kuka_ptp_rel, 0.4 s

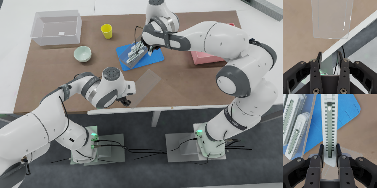R joints 19 11 16 -107 -1 118 59, 491 -49 141, -1 4 -100, -39 -92 -3, 23. L joints -39 -41 -23 -163 -18 123 -3, 170 137 91, 0 0 -100, -66 -75 0, 41. Camera -156 20 1026, 37 0 -93, -4 -100 -2

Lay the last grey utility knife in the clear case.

R: PTP_REL {A1 5.35, A2 6.08, A3 -0.45, A4 8.50, A5 -1.05, A6 -2.42, A7 15.56}
R: GRIP(0.0)
L: GRIP(41.4)
